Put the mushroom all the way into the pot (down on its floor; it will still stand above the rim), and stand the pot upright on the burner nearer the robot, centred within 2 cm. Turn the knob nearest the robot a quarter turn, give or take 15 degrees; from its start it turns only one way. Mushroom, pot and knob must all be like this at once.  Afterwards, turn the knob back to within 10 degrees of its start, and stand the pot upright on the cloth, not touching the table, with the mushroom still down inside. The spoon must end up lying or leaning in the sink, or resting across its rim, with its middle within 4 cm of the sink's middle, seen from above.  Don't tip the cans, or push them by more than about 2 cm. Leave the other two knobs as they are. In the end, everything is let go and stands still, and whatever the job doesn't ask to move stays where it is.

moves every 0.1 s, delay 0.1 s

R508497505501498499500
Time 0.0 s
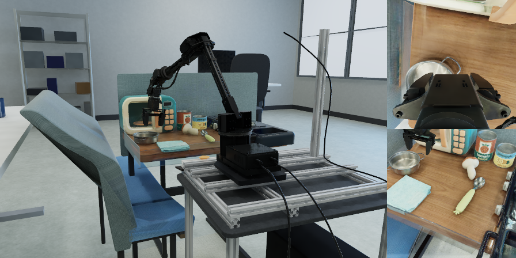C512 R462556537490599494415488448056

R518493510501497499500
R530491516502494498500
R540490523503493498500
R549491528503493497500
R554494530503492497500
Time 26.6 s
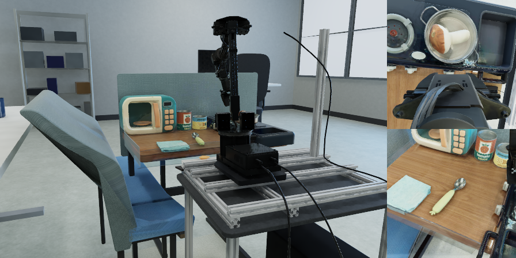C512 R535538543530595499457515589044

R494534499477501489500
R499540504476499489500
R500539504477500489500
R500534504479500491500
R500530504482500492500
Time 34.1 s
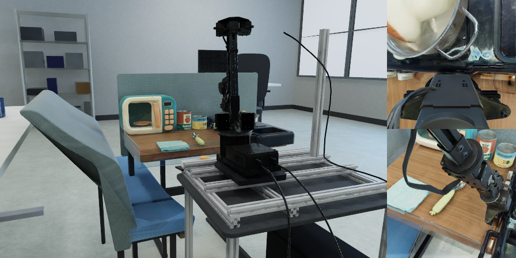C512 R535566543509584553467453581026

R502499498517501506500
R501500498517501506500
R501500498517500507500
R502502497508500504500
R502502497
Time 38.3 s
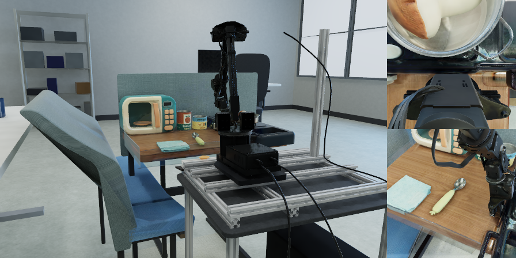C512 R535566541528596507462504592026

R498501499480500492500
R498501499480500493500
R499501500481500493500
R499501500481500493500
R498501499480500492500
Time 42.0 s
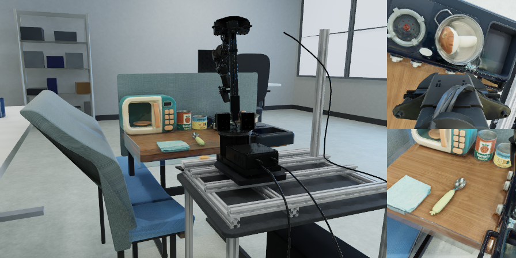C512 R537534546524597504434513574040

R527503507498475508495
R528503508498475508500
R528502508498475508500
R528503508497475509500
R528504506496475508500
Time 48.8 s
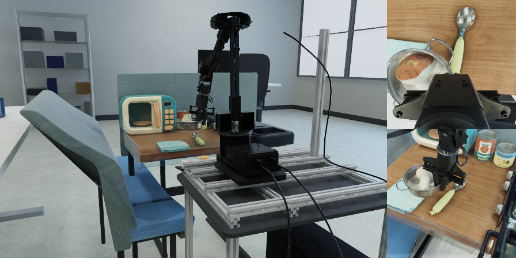C512 R504553519487599495408486464008

R465530478500497501493
R482526487
R496520495
R500514499
R499512500
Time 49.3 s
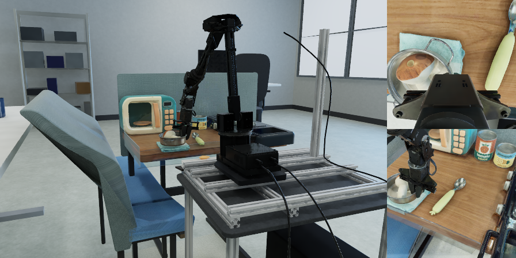C512 R492564512486599495409486462007

R500507500
R500502500
R500501500500500500521
R500502500500500500521
R500501500500500500515
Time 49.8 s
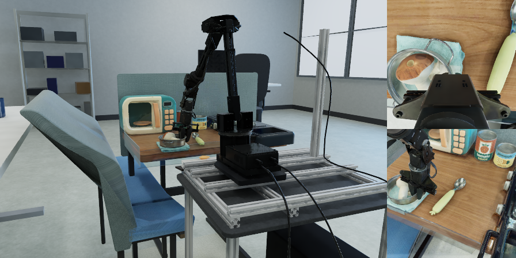C512 R492566512486599496408485463019

hold
hold
hold
hold
hold
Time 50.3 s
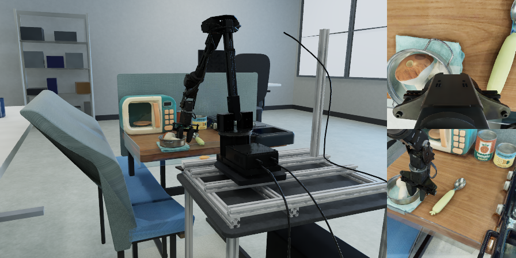C512 R492566512486599496408485463027

hold
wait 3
R501489501
R502478503
R504466505502502500500
R505459507505503499500
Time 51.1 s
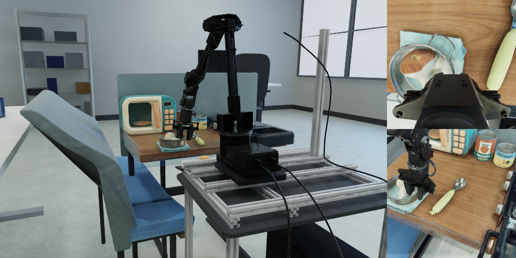C512 R493562511486599494409485462027

R523474521512509499509
R541494530517512498509
R538511525515513498509
R527521512510511498505
R514514505504506498500
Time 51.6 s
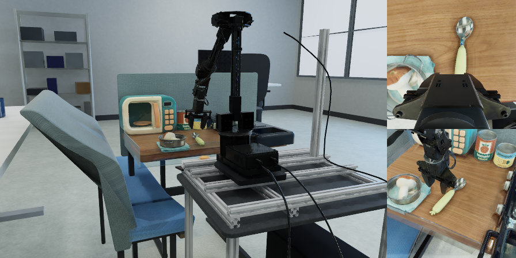C512 R504556521488598518404493474038

R506506499
R502501500
hold
R502500501
R502500501
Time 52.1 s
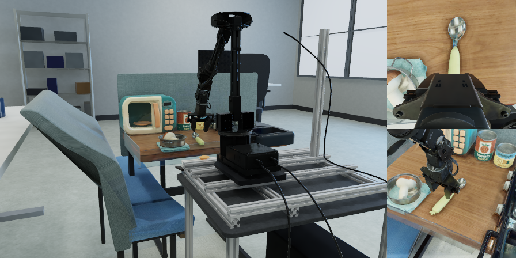C512 R506558522489597521403494476039

hold
hold
hold
hold
hold
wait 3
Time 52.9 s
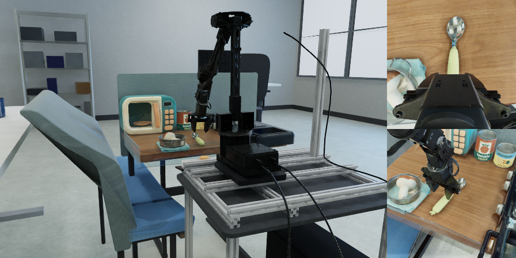C512 R506558522490597521403495476039

R500508500
R500516501
R501519501
R500518499
R500518499
R499517499
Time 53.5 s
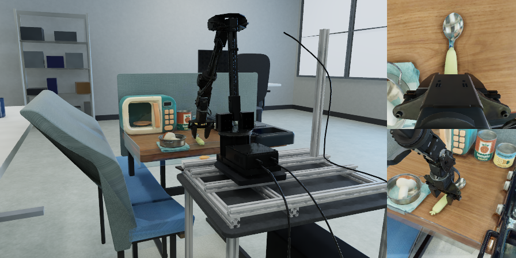C512 R507565523491597521403496477039

R500511498499499500460
R500504498500500500460
R499501499500500501475
R499501499500499501480
R500501499500500500480
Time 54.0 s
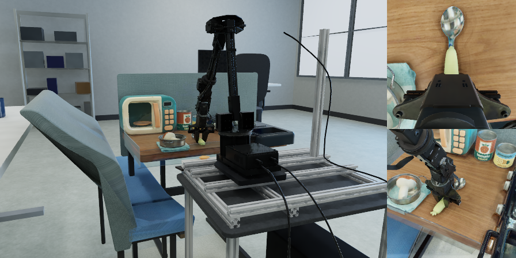C512 R507569523490597520403495477020

R500500499500500500480
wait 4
R501490500
R502478501
R511464502500513501490
R520454503500525501490
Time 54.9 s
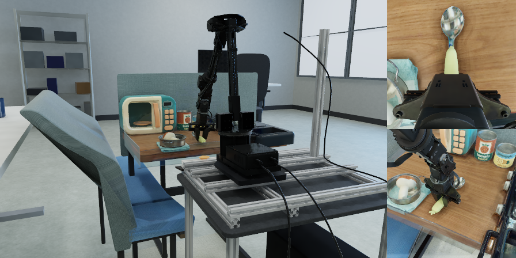C512 R508565521491598518402495480021

R530454504500532501490
R535458506501535502490
R546471505500536501490
R555481504499536501490
R560491503498537501490
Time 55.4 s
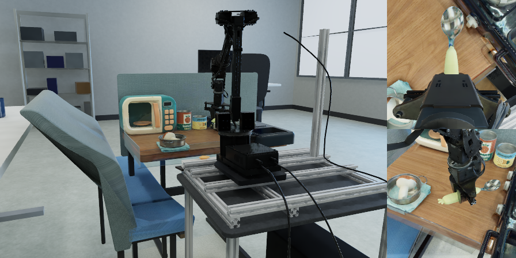C512 R524548522499599516408493537021

R562495503498539501490
R563497502497538501490
R563499501497537502490
R549511500497529501490
R536521500498522501490
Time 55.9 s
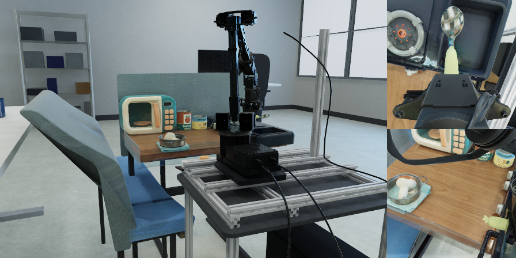C512 R553547523506599511449494586021

R518522500499511501490
R507517501500503500490
R501513501
R500511501
R500507500
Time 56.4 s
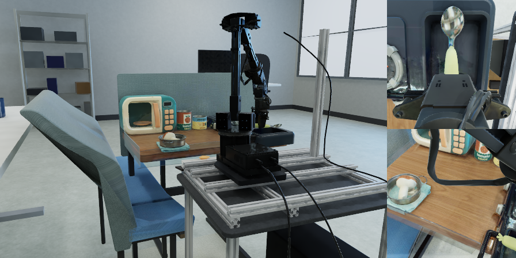C512 R560555524507599509461495592021

R500503500
hold
hold
R500500501501500499516
R500500501500501500516
R500499501500501500513
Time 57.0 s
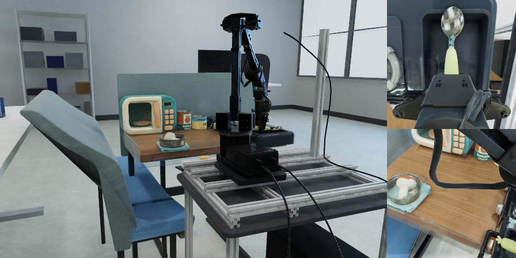C512 R560557524508599509461495592028

hold
hold
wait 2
R500491500
R501482500
R497472501
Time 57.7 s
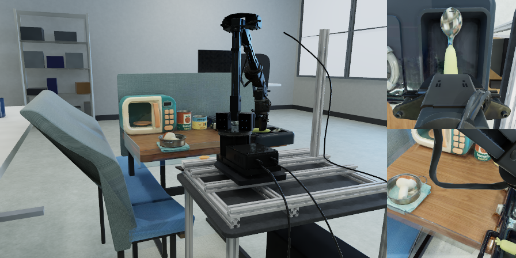C512 R559556523507600507462496592035

R494461506
R490466507
R485473508
R490485505
R496493503
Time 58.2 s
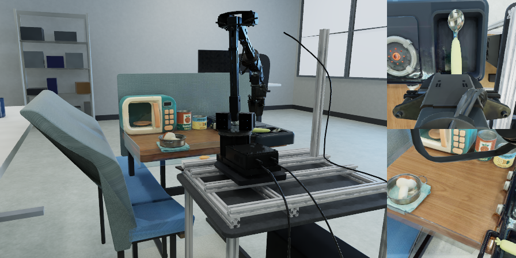C512 R556543525507600507464496593035

R500497500
R500498500
R499498500
R500498501
R500498500
R500497501
R499498500
R500498500
R500498500
R500498500
R500497500
R500497500
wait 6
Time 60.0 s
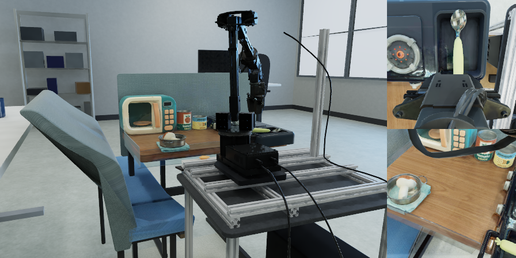C512 R555541525507599508463495593035

hold
hold
hold
hold
hold
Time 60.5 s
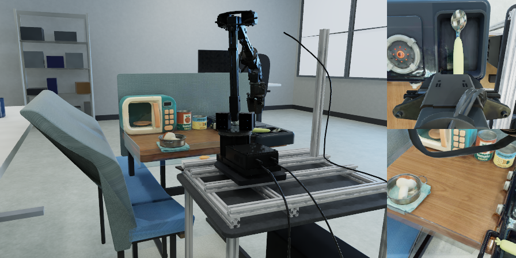C512 R555541525507599508463495593035

hold
hold
hold
hold
hold
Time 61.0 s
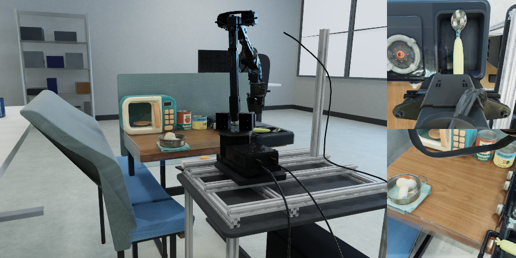C512 R555541525507599508463495593035

done
